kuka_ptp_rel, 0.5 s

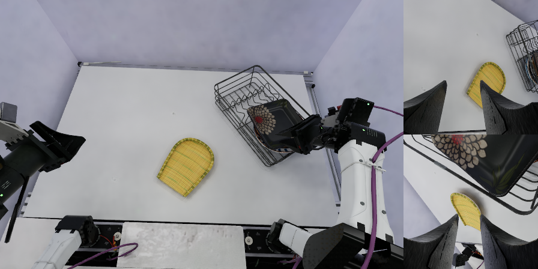R joints -22 76 67 -55 -32 39, 295 -307 197, 55 34 -76, -60 -47 -65, 27. L joints -1 38 67 -55 7 -29, 199 270 310, 89 -12 -44, 12 -86 49, 45. Camera -22 -45 789, 47 -1 -88, 3 -100 2

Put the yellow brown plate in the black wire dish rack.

R: PTP_REL {A1 29.87, A2 -10.21, A3 -14.21, A4 13.71, A5 9.05, A6 18.94}
R: GRIP(34.6)
L: GRIP(44.1)
